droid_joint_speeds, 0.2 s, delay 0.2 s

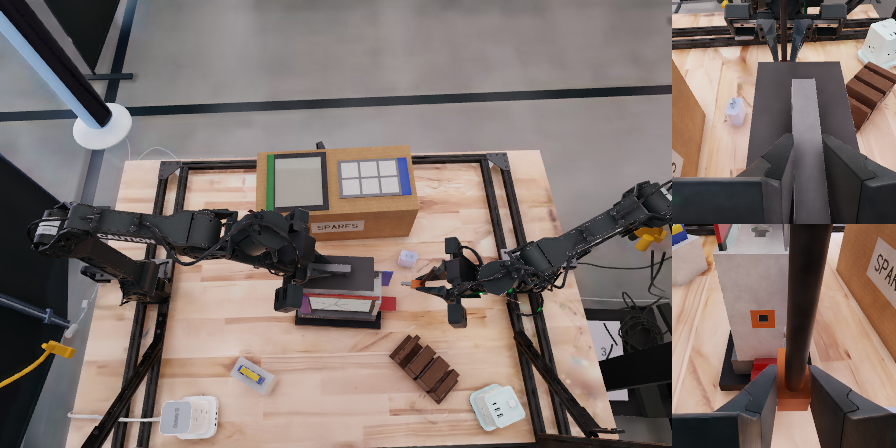R joints 22 43 17 -4 25 14, -36 -183 140, 9 89 -45, 100 -10 0, 16. L joints -6 83 74 -27 -1 0, -35 27 269, -6 -81 -58, -100 7 0, 14. Camera -291 9 1034, 41 -1 -91, -3 -100 -1

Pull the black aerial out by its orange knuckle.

[-0.07, -0.41, -0.02, -0.38, -0.04, -0.03, 1.00, 0.06, -0.20, -0.08, -0.12, -0.02, 0.00, 1.00]
